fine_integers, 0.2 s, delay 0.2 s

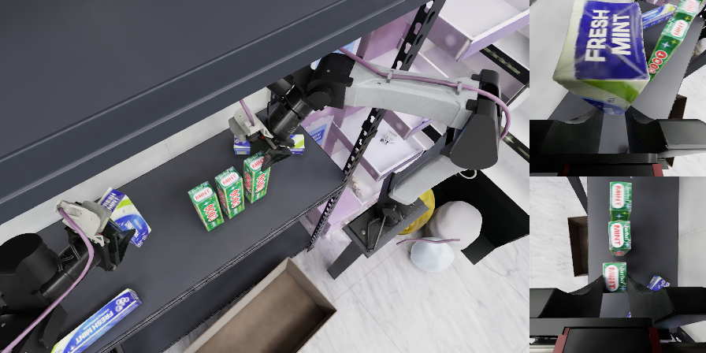R 238 -157 195, 3 75 -66, 100 0 5, 37. L 282 152 168, 49 -79 -38, -87 -49 -8, 33. Camera -60 40 795, 38 -27 -88, -58 -81 0
23812,-15682,19532,-17174,-17517,-8174,3686,28188,15197,16827,19271,-11912,13532,3298

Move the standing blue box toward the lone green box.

24283,-15768,20808,-17158,-17504,-8722,0,25560,13668,16673,15716,-14467,11938,0
